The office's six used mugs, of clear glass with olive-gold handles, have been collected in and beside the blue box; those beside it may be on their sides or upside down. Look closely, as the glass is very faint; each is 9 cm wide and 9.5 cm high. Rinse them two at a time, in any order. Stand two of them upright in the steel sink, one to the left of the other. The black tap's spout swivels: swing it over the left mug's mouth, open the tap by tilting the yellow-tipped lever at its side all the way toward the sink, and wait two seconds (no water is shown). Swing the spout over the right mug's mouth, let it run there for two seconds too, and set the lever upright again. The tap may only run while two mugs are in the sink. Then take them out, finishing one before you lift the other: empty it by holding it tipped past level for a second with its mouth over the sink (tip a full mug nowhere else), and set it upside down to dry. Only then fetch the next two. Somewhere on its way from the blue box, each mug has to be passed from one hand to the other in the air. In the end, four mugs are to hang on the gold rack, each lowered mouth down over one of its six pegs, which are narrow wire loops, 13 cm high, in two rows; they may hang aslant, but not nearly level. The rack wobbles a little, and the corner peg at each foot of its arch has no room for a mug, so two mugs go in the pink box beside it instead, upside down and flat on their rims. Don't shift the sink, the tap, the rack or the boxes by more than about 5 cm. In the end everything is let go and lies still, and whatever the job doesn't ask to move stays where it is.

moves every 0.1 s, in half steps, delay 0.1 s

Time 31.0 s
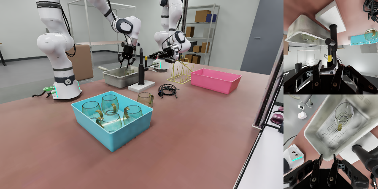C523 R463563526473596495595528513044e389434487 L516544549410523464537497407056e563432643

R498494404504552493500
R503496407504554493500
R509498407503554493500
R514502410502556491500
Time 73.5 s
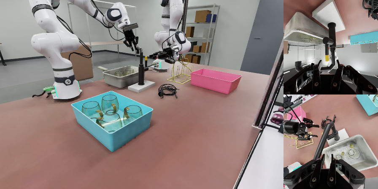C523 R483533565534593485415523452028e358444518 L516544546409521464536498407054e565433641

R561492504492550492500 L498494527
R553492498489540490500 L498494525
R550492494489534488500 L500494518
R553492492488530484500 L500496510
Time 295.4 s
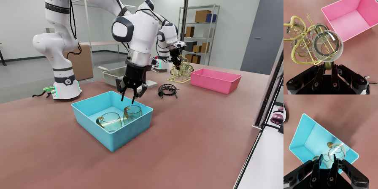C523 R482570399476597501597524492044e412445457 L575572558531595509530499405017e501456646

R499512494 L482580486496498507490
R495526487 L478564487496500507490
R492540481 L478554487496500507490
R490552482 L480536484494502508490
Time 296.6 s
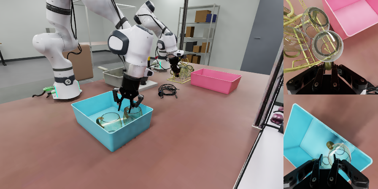C523 R478581397476597501597524491044e415447454 L574587558529595508531499405022e502459637

R505518495 L490504494499502502519
R507516494 L493494497500500500506
R507516494 L496488499
R507516494 L491468498
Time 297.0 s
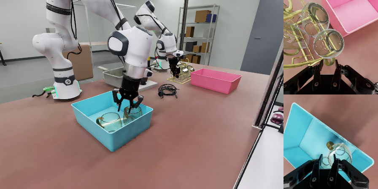C523 R477582397476597501597524491044e415447454 L573588557528596507530498405046e502459637

R507514494 L487452499
R506510492499498502460 L482432502
R506504492498500500460 L477420507
R506498492498500500460 L476418512
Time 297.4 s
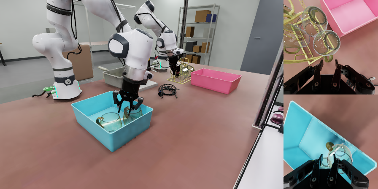C523 R478584397476597502597524492028e416448453 L571581554527596505530497405046e501458640

R503496495498500500472 L479422515
R501496498498500500488 L484440518505496497500
R498496499499500502491 L492456520505496497500
R498490499498500500491 L499474523505496497500
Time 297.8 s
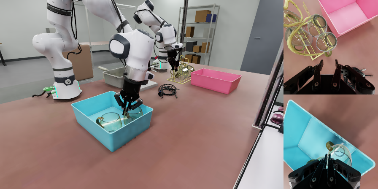C523 R479584396476597501597524492009e417449453 L568572553526596504529496404046e501456646

R498482499498500500491 L504484524505494497500
R498464499 L506490525507494496500
R498444499 L506490525507494496500
R494426499 L506490525507494496500
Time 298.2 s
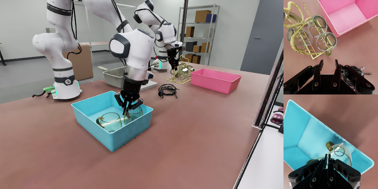C523 R479584396476597501597524492009e416449453 L567571553526596504529496404046e501456647

R490416502 L505490523505494497500
R489418505 L503492520503496497500
R487426507 L499494515
R486438509 L499500513
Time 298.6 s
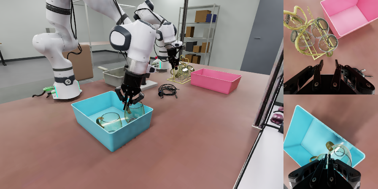C523 R480576395476597501597524492009e414447454 L568569555528596506531498405046e501456648

R486448509 L500504510
R485454508 L502506508
R487456507 L503504503
R487460507
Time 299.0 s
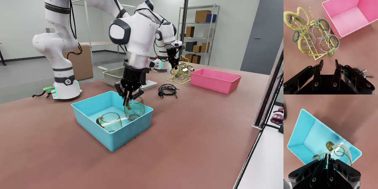C523 R480571395476597501597524492009e412445455 L568570556528596508531498405046e500456649

R487460507
R487460507 L499500496
R487462507 L499500496
R487466507 L499500496
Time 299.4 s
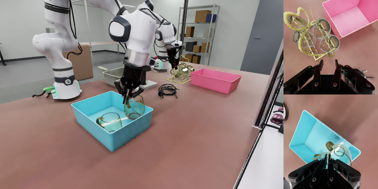C523 R480569395476597501597524491009e411444456 L568570556528596507531498405046e500456649

R487470507
R487474507
R487474507
R489478507
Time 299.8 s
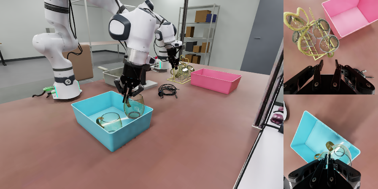C523 R479567395476597501597524492009e410444456 L568569556528596507531498405046e500455649

R491484506
R493492506
R493502506
R495506505
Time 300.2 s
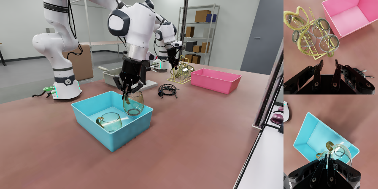C523 R479564396476597501597524492009e408443457 L568570556528596507531498405046e501455649

R497508503
R502504500
R503502497
R505500497
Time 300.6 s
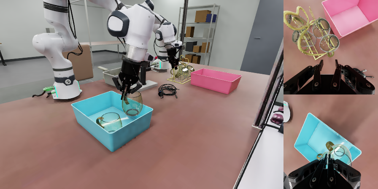C523 R478565397475597501597525492009e408442457 L568570556528596507531498405046e501455649

R505500497
R505500497
R503500497
hold
hold
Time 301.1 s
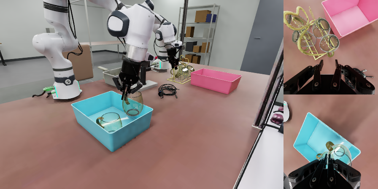C523 R478565396476597501597524492009e408442457 L568570556528596507531498405046e501455649

hold
R500492500
R500482500
R501456506500498502491
R501432512500496502491
R498424535502488501491
R499424556502480501491
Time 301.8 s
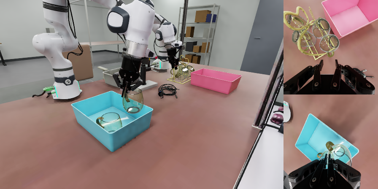C523 R479560397476597500597524493009e406441459 L568570556528596507531498405046e501455649

R496444579502472501491
R491466594503464503491
R487486604503460503491
R483496605503458503491
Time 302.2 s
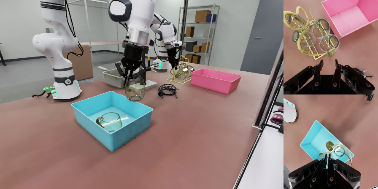C523 R480552407477597496597523503009e400438464 L568570556528596507531498405046e501455649

R485500602503458503491
R486500598504458501491
R490498597504458501491
R491498594504458499491
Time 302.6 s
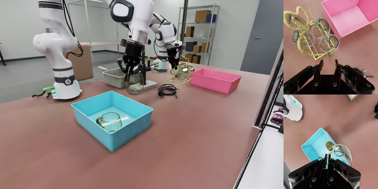C523 R479552422476597492594525521009e395435469 L568570556528596507531498405046e501455649

R491496594502458500491
R493496594502458500491
R491496594502458500491
R493496594502458500491
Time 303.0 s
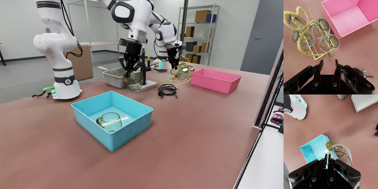C523 R479552437477597488589526538009e390434474 L568570556528596507531498405046e501455649

R493498594504458499491
R493496594504458499491
R495496594504458499491
R495496594504458499491
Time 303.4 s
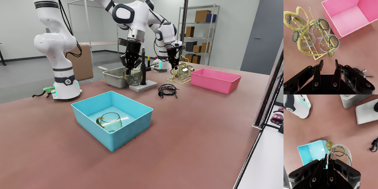C523 R478552451479597484580526554009e386433477 L568570556528596507531498405046e501455649

R496496596504458501491
R496496596504458501491
R496496596504458501491
R496496597504458501491
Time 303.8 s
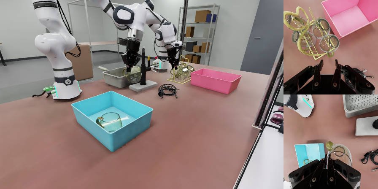C523 R478552467483596479567527569009e383432481 L568570556528596507531498405046e501455649

R496496597504458501491
R496494597504458501491
R498494597504460501491
R498494597506460501491
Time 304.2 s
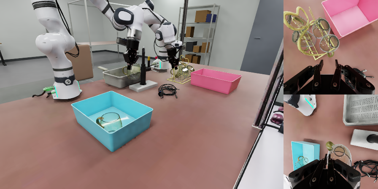C523 R478552480486596476555527579009e381432483 L568570556528596507531498405046e501455649

R498496597506460501491
R498496597507458503491
R496496599505458503491
R498496599505458503491
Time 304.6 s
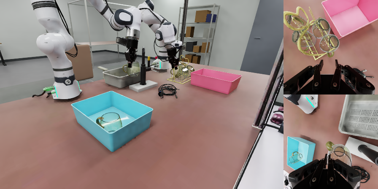C523 R478552494491596474539527588009e380432485 L568570556528596507531498405046e501455649

R501494600505460503491
R505494601505460503491
R508494603505458505491
R512496604505458505491
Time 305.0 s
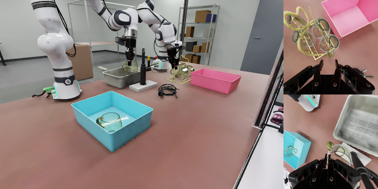C523 R476552508496596473523527594009e380432486 L568570556528596507531498405046e501455649

R514498606503458505491
R517502607504458507491
R517506609504458507491
R518508611504460509491
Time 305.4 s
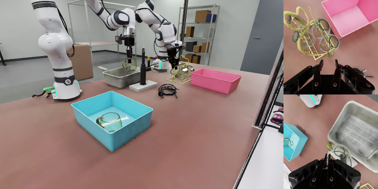C523 R475550522502596472505528596009e380433488 L568570556528596507531498405046e501455649

R516510611504460509491
R516508613504460509491
R516508613504458509491
R516508613504458509491
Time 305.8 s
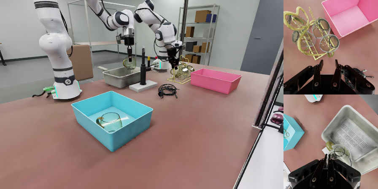C523 R476551536506596473487528595009e385433490 L568570556528596507531498405046e501455649

R514516614502460510491
R514524612502460510491
R512542606502464510491
R513560598502466510491
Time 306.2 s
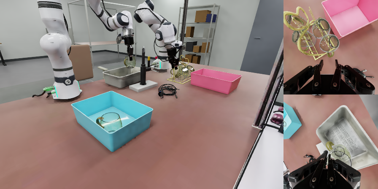C523 R476552552512596474468528590009e392435493 L568570556528596507531498405046e501455649

R514580577502474510491
R514596558502480510491
R511604540504490509491
R511600528504496507491
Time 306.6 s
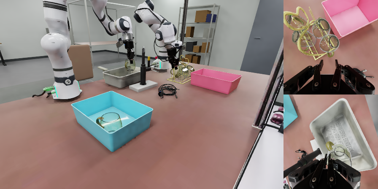C523 R476563560513596476457528586009e401439495 L568570556528596507531498405046e501455649

R509580522504500507491
R508568519
R508558517
R508550517
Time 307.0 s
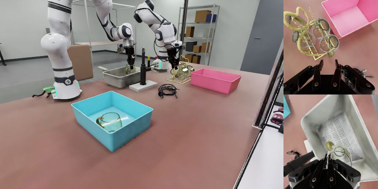C523 R477573560512597477456526586009e408442497 L568569556528596507531498405046e501455649

R506546517
R506540515
R506538515
R508534515
